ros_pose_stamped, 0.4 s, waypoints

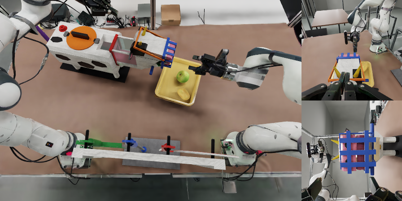R 381 -188 359, 29 96 1, 1 1 -100, 84. L 509 177 557, -22 -86 -47, -97 26 -2, 0. Camera -85 10 1040, 35 2 -94, 0 -100 -2
right_pose: {position: {x: 0.3812, y: -0.1882, z: 0.3593}, orientation: {x: -0.695, y: 0.101, z: -0.103, w: 0.705}}
right_gripper: {position: 0.0842}
left_pose: {position: {x: 0.5090, y: 0.1768, z: 0.5569}, orientation: {x: 0.518, y: -0.682, z: 0.322, w: 0.403}}
left_gripper: {position: 0.0001}

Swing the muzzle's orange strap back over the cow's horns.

right_pose: {position: {x: 0.3709, y: -0.1948, z: 0.3620}, orientation: {x: -0.700, y: 0.087, z: -0.089, w: 0.703}}
left_pose: {position: {x: 0.5150, y: 0.1828, z: 0.5669}, orientation: {x: 0.530, y: -0.685, z: 0.305, w: 0.395}}
left_gripper: {position: 0.0000}
